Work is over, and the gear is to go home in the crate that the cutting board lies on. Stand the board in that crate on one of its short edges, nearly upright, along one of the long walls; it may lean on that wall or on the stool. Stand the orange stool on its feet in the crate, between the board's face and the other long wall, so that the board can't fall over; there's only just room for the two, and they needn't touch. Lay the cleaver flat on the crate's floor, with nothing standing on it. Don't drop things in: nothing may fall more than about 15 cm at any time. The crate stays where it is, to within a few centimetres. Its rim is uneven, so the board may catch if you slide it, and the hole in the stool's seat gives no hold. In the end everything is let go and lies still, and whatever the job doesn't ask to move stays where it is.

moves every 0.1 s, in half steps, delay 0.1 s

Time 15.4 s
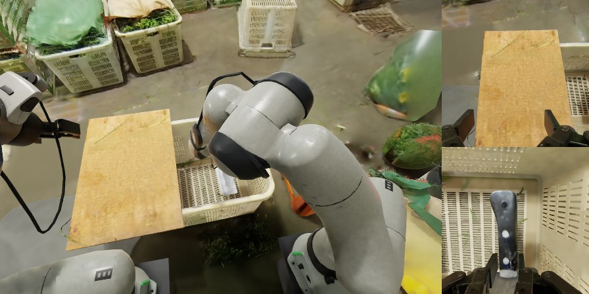C558 R506741389514599503596486522029e519585316 L399617330492589544598500519088e444567187

R517678508499506504490
R511680508
R509674507
R509666507
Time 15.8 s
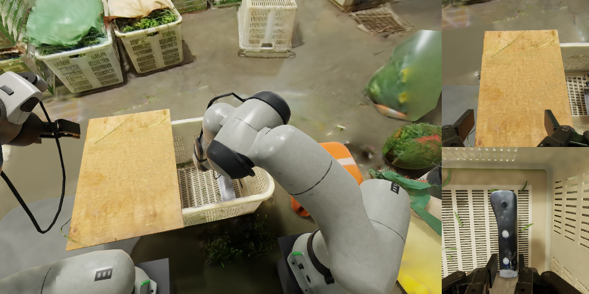C558 R507763389514599503597486522029e517603324 L399617330492589544598500519088e444567187

R509648507
R509632509499506504490
R509604509499506504490
R507584509499506504490
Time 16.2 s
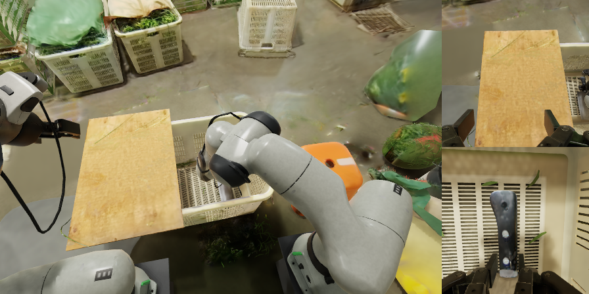C558 R507785389514599503596486523029e517623328 L399617330492589544598500519088e444567187

R507550509499506504490
R509524507499506504490
R509506505499506504490
R512498502499506504490
